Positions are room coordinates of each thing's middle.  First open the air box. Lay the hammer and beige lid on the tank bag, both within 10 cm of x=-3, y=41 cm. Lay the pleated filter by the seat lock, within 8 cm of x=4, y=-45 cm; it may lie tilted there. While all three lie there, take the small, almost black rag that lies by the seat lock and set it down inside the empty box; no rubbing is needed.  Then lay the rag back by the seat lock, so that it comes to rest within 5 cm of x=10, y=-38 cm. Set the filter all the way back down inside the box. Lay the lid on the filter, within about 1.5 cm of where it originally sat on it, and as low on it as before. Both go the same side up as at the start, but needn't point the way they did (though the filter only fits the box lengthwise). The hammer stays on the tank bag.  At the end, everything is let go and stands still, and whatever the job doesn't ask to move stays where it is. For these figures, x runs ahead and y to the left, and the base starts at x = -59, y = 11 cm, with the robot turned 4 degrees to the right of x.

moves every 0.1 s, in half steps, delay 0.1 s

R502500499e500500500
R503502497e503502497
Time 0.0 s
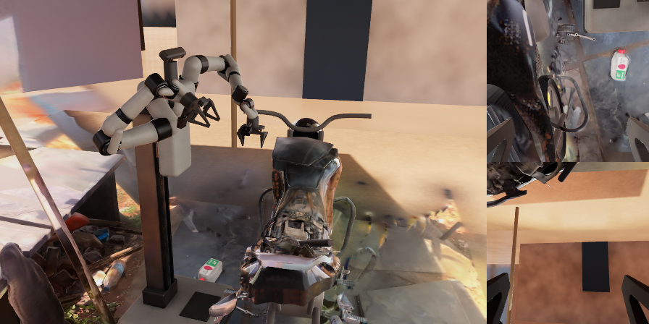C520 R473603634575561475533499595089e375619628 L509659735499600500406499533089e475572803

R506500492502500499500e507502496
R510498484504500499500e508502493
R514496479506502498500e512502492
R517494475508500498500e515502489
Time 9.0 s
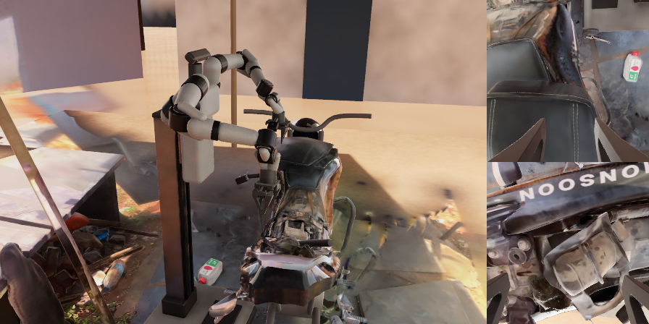C520 R520666581495599484529517594089e451587593 L539649717499600500405499532039e499565785

B518494500
B518494500
B518494501
B518494501
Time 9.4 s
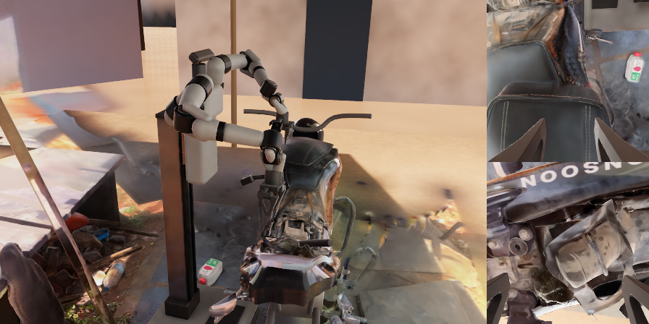C520 R524666579495599484529517594089e456587591 L543649714499600500405499532039e503565783

B518495501
B519495501
B519495501
B519494501
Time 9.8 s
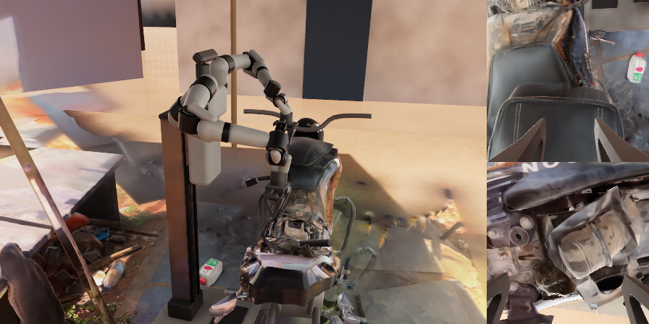C520 R529666576495599484529517594089e460587588 L547649712499600500405499532039e507565780

B518494501
B518494500
B518495500
B518495501
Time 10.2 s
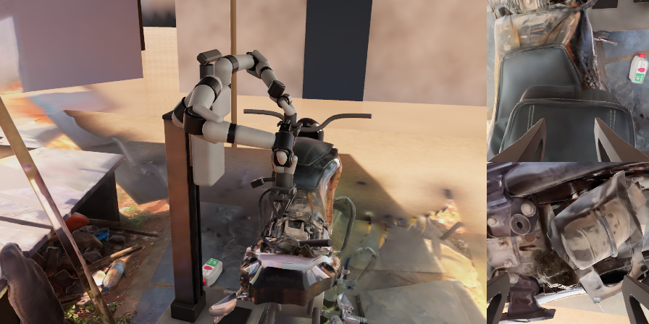C520 R533666574495599484529517594089e464587585 L551649709499600500405499532039e511565777

B518495501
B518494501
B518494501
B519494501
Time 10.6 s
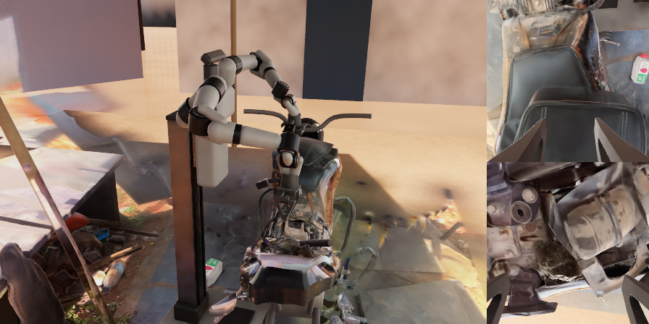C520 R537666572495599484529517594089e468587583 L555649707499600500405499531039e514565775

B514496500
B509497500
hold
hold
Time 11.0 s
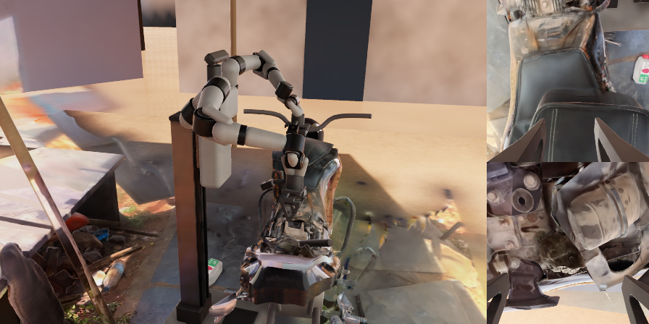C520 R540666570495599484528517594089e471587581 L558649705499600500405499531039e518565773

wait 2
L499506496e504502499
L498520488495500506500e515508493
L492544475491500513500e529518485
L486566462487498521500e543528476
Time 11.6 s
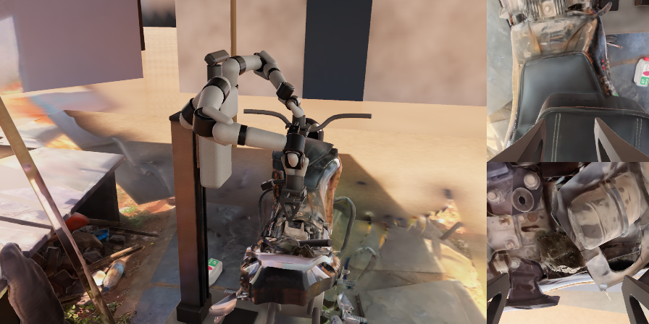C520 R540666570495599484528517594089e471587581 L559652703496600497405498531039e521567771

L480582448485498526500e555538466
L480588435481496527500e560546458
L477596424479490527500e562552450
L474600414477484528500e561560441
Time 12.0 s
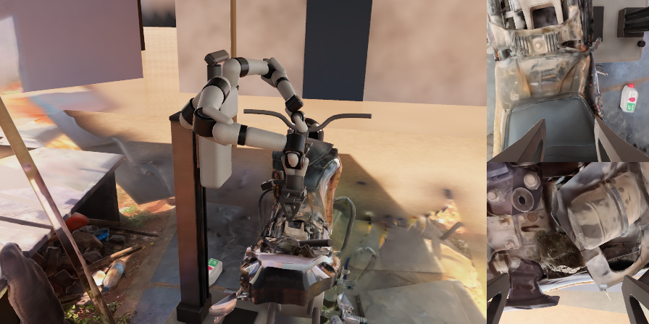C520 R540666570495599484528517594089e471587581 L556669691480596483405485527039e531575764

L474600408477480526500e558566436
L479596404479476521500e552568430
L483594403482472518500e544568426
L491588402483468514500e537568422
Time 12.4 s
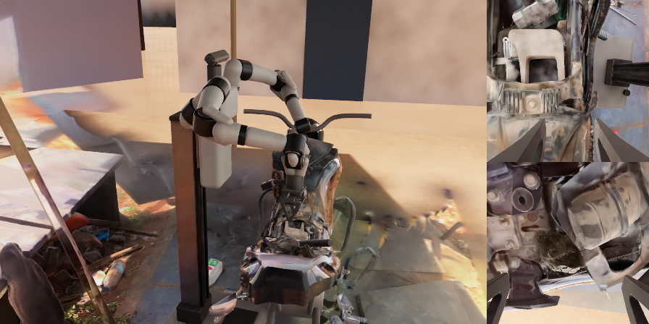C520 R540666570495599484528517594089e471587581 L554689673471589464404474512039e541587750

L499582408486466510500e527564423
L506574417490466507500e519558427
L511564426492466502500e512552431
L510554436496470499500e507544439
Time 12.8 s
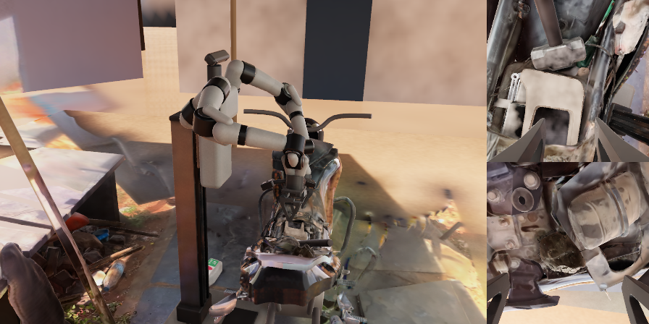C520 R540666570495599484528517594089e471587581 L557704656480584450405470489039e546598737

L509544449498476499500e501536449
L507532462498482501500e501526462
L502518479500488500500e499516477
L498508492e500506492
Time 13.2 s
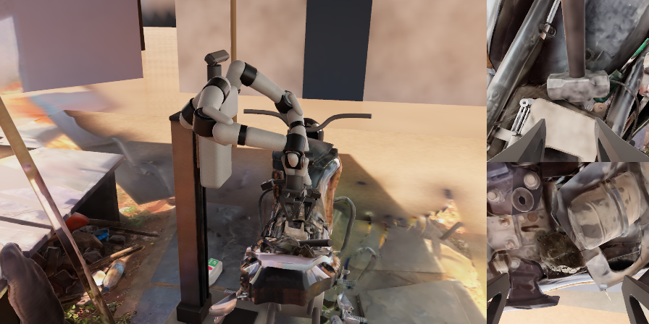C520 R540666570495599484528517594089e471587581 L560710648488584446407471476039e547604729

L496504499
L496504501
L496504501
L496504501
L494504502
hold
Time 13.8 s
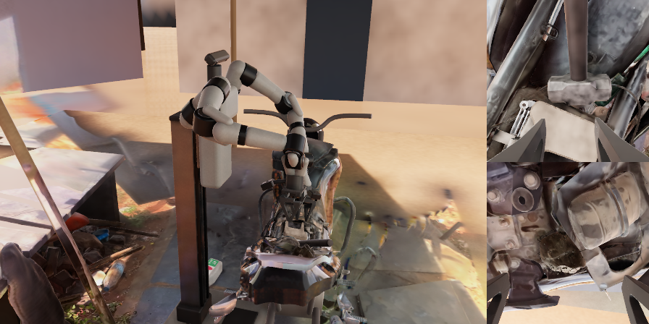C520 R540666570495599484528517594089e471587581 L560711648488584447408471475039e547604728

hold
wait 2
L497514484498498501500
L493530469496496501500
L486540454494494502500
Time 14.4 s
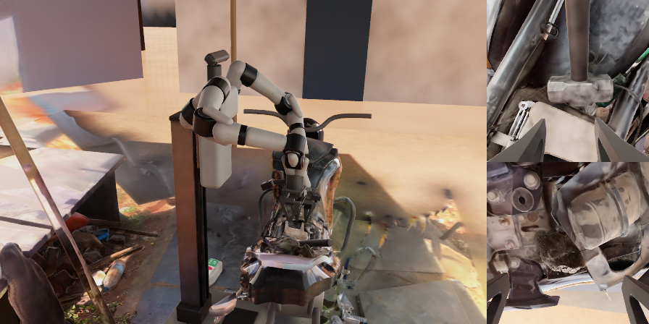C520 R540666570495599484528517594089e471587581 L559713647489584446408471474039e546606726

L486538448494494500500
L489538449496494499500
L489538449496494499500
L491532457496494499500
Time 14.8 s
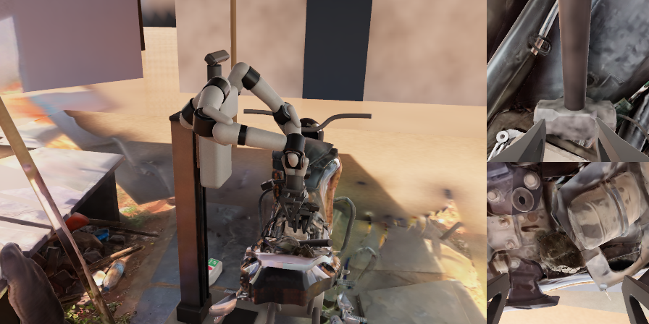C520 R540666570495599484528517594089e471587581 L557721639491582443409470470039e544615720

L492526467
L497522476
L499520477
L497516478
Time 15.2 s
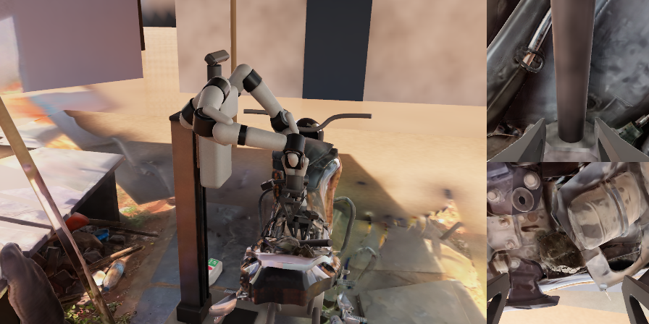C520 R540666570495599484528517594089e471587581 L556728633493582443410470468039e541622714

L495514478
L498506486
L500500492
L501498496498500501471
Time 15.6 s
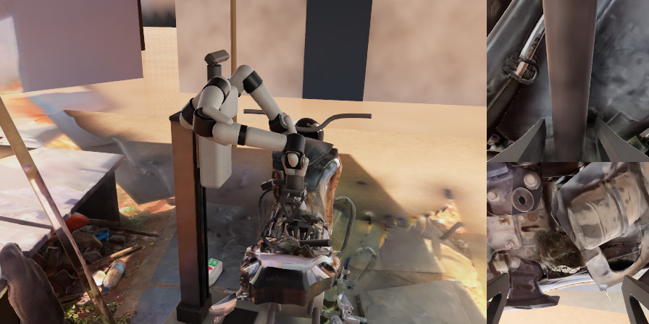C520 R540666570495599484528517594089e471587581 L555730631493581442410470469039e540624711

L501498496498500501471
L501498498498500501485
L501498496499502502487
L501498496498500501487
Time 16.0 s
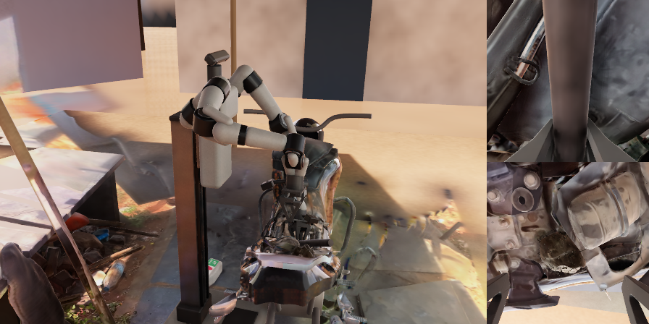C520 R540666570495599484528517594089e471587581 L556730631493581442410470469024e540624711

L501498498498500501487
L501486496
L502476493
L498454486
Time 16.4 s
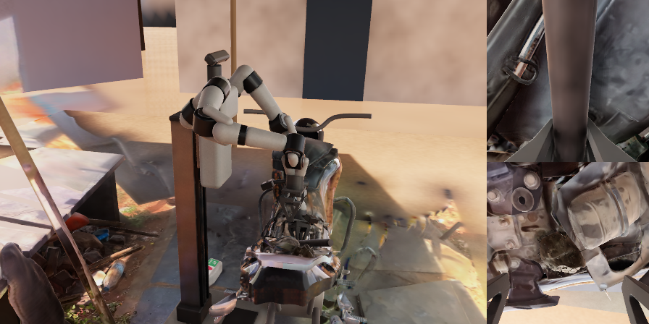C520 R540666570495599484528517594089e471587581 L554729631491581442410468469024e540623712

L507432481
L513426473
L513432473
L502456479
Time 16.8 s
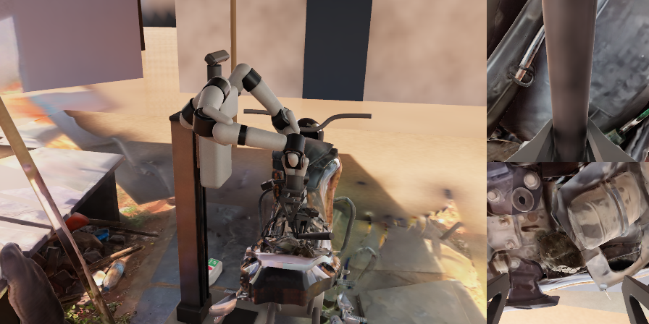C520 R540666570495599484528517594089e471587581 L556721631493582443410470468024e543619714

L497472478
L492478475494502502490
L497482478
L498482480
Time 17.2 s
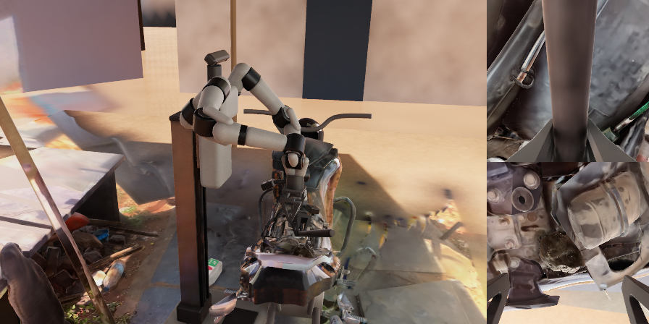C520 R541666570495599484528517594089e472587581 L555719630493582443410470468024e543617715

L500482481
L501484483
L503490489
L501496496
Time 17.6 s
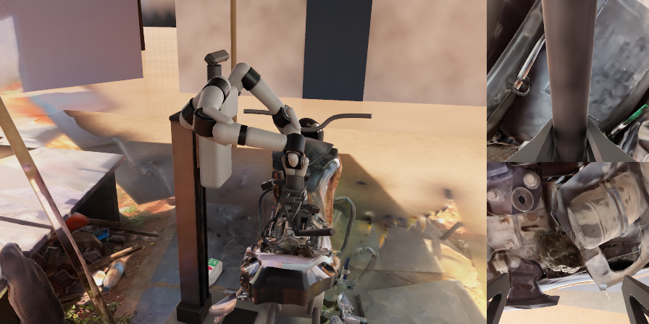C520 R541666570495599484528517594089e472587581 L556717628493581442410469469024e544616715

hold
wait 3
L507474504
L515446508
L521430529505504494490
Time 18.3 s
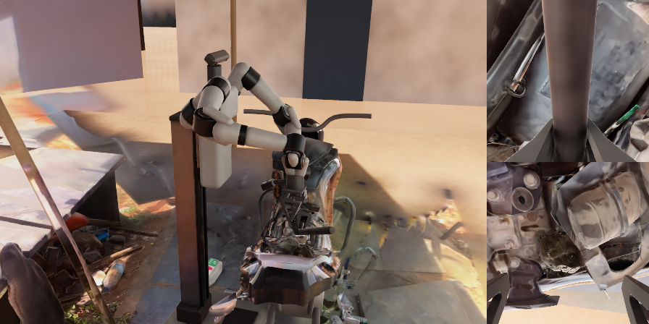C520 R541666570495599484528517594089e472587581 L554712628490580441411467470024e545612717

L526430551511506488490
L516444579516510485490
L508456594520512483490
L504456601522512483490
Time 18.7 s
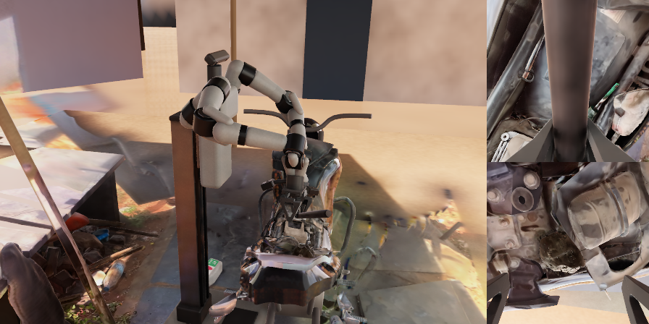C520 R541666570495599484528517594089e472587581 L554698639491585449406476476024e547598724

L508448600521512481490
L510442600519514480490
L511442605521516479490
L511442612523516478490
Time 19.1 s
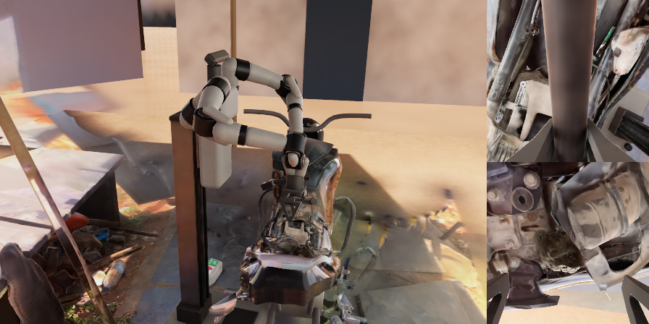C520 R541666570495599484528517594089e472587581 L552689654494591459402487484024e546584733

L513440611522514477490
L511438605520514477490
L509438606521516479490
L510438608523516478490e434416543
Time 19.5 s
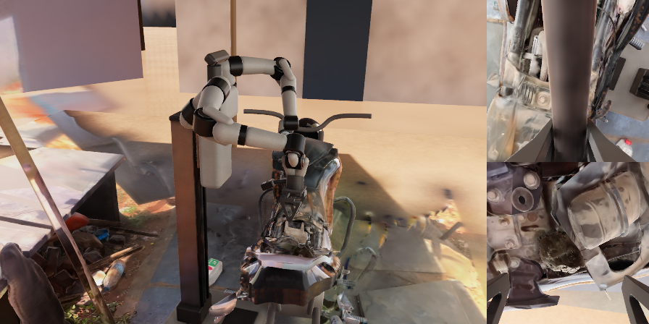C520 R541666570495599484528517594089e472587581 L549675677502597474400502499024e536564743

L512438609522514477490
L512438601520514477490
L511440597518512478490
L514448586515510481490e418468561
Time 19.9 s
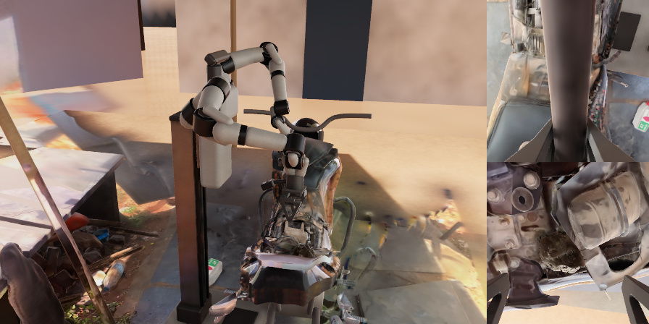C520 R541666570495599484528517594089e472587581 L548665694510599486401512511024e524552750

L515456577514508483490e424484561
L517464574510504486490
L515468577510504486490
L519470576509502487490
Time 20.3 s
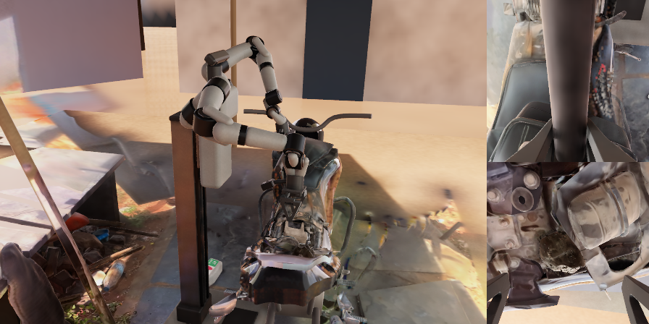C520 R541666570495599484528517594089e472587581 L546657710516599495404517522024e506547761

L521468569506504486490e411514559
L524472572504502486490e407530566
L520480580503498491490
L521486581502498493490
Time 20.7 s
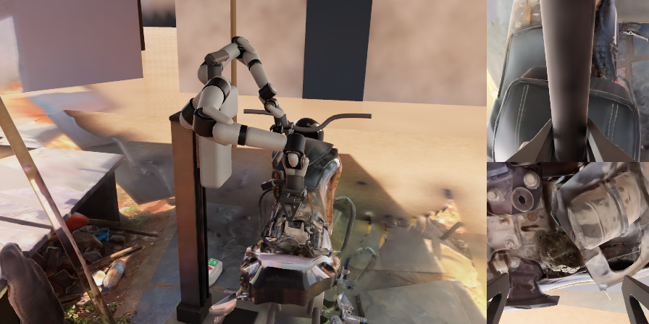C520 R541666570495599484528517594089e472587581 L547653723520598499406520527024e489551772

L523484575500498492490
L521490575500494492490
L522496577500494494490
L523498581499494496490
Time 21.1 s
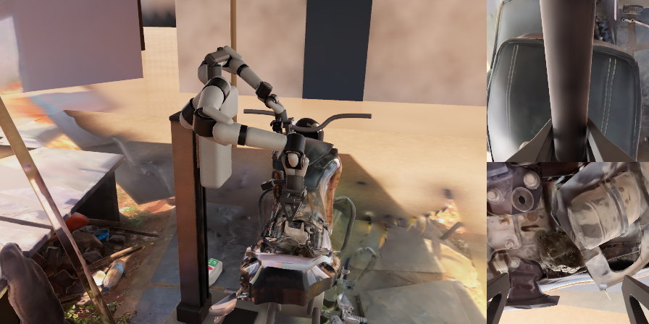C520 R541666570495599484528517594089e472587581 L549651735522598498407521529024e472562781

L525496589501492496490
L523496587500492494490
L521498583501494496490
L519498584501494496490e478502496
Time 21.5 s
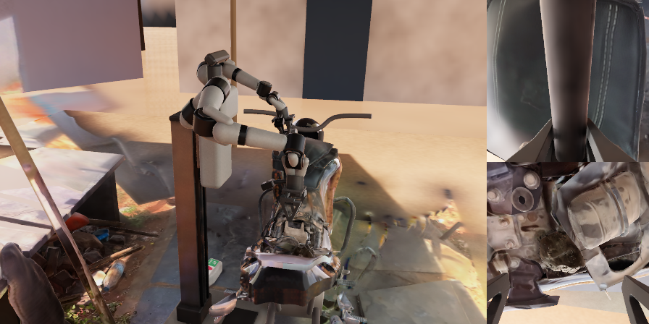C520 R541666570495599484528517594089e472587581 L552650748522598498406521528024e463569782

L521496583501496496490e488488495
L514504588501494498490
L504514587501494502490
L514502588501494498490
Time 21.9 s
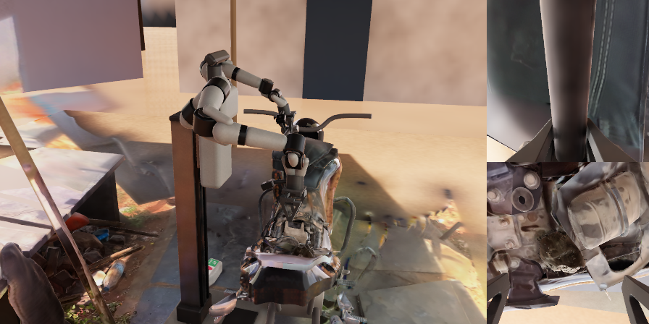C520 R541666569495599484528517594089e472587581 L554650763521598497406521528024e461568782

L519496584503494495490e511478496
L515512562503496495490e522470497
L504536547
L492550528
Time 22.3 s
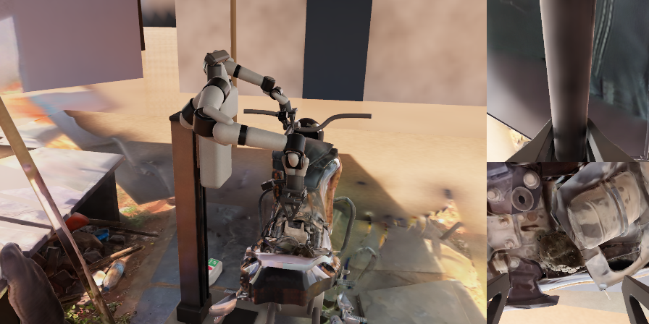C520 R541666570495599484528517594089e472587581 L557650773524597498407524528024e463566782

L502538520
L508526514
L508524519501494496490
L502524520501494498490
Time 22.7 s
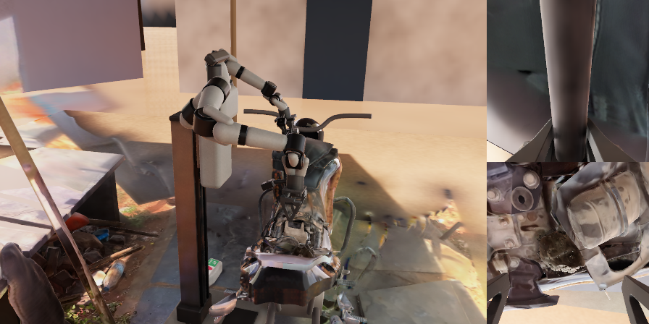C520 R541666570495599484528517594089e472587581 L557658773523597497407522529024e468564782

L502520520503494497490e522486497
L504510520503494497490e514488498
L500506519
L495506518502496499523
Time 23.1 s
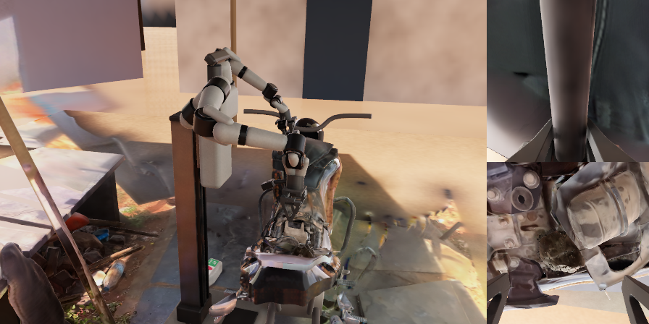C520 R541666570495599484528517594089e472587581 L557660774523597497407522528024e472562781

L499500517501496498523
L497498518501496498517
L489504518
L490494514
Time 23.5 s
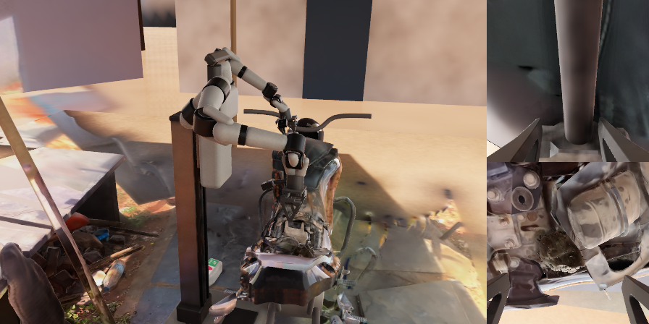C520 R541666570495599484528517594089e472587581 L558659774525597498407524527045e471562781

L491486511
L494472508
L495464506
L496462507
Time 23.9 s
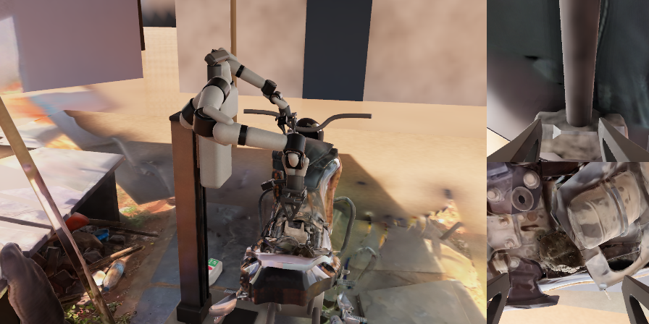C520 R541666570495599484528517594089e472587581 L558654775525597498407524527045e467563781

L494464508
L492482507
L494500506
L492510507e504492499
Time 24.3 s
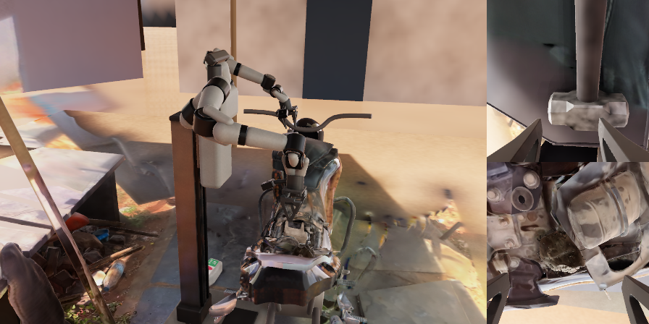C520 R541666570495599484528517594089e472587581 L559647775526597499407525527045e463563781

L492510507
L491512505
L489512505
L495506504
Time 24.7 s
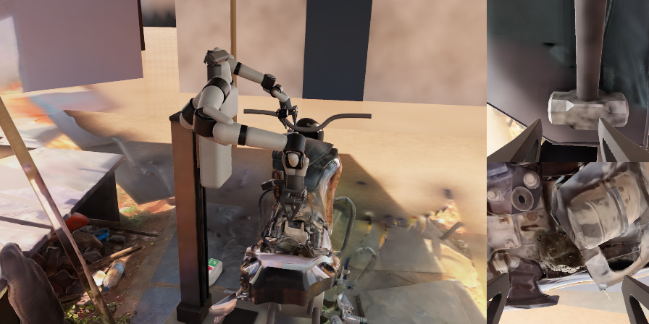C520 R541666570495599484528517594089e472587581 L558647775525597499407524527045e463563781

L497504505
L499504502
hold
hold
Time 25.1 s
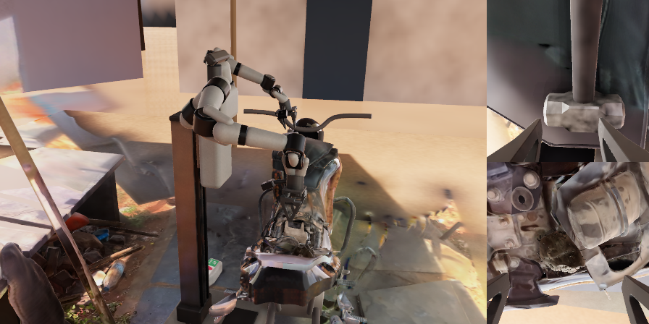C520 R541666570495599484528517594089e472587581 L558648776525597498407524526045e463563781

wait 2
L499502477
L498502453
L497502430
L495506428
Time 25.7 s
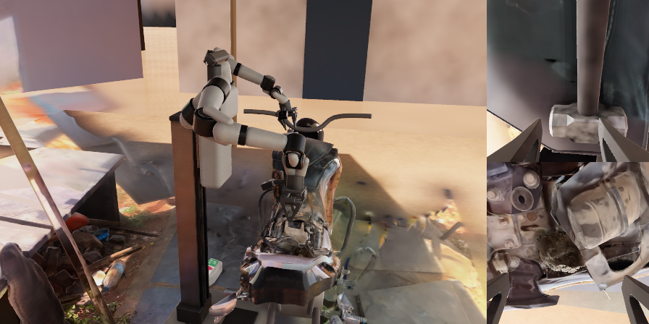C520 R541666570495599484528517594089e472587581 L557648768525597498406525525045e464563781

L499504427
L499504427
L499504427
L498504425
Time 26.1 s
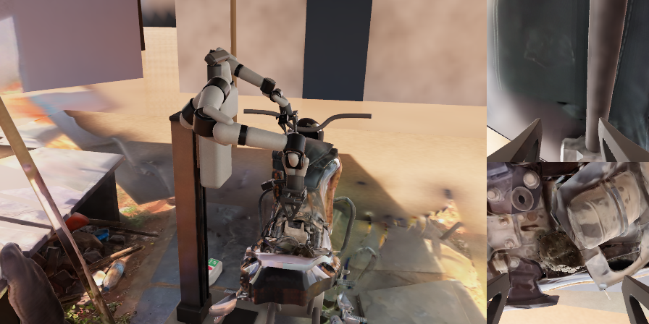C520 R541666570495599484528517594089e472587581 L557649755525597499406524526045e467562781

L498504423
L496506424
L496506424
L494508425
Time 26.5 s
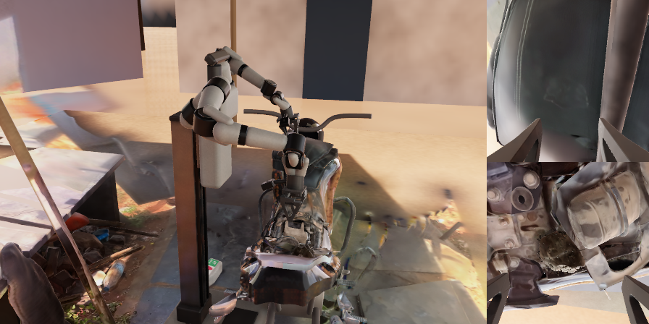C520 R541666570495599484528517594089e472587581 L557649742526597499407525525045e475561781

L494510425501506504500
L496512426501508504500
L498514425501512502500
L496518424501514504500
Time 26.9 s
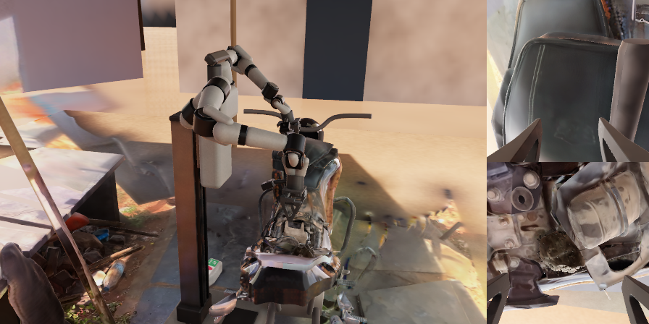C520 R541666570495599484528517594089e472587581 L557651728524597499407524528045e489559780

L494524426504516505527e589488464
L494526426504520505527e587488457
L501526435506522505515
L508524437505524503500
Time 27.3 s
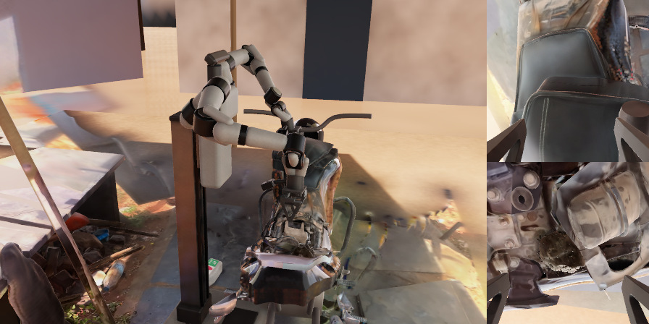C520 R541666570495599484528517594089e472587581 L555656713520598497410519539071e505558774

L500536439504526507500
L498540440504528507500
L500542439504530507500e569510444
L495544441507534510500e564510441
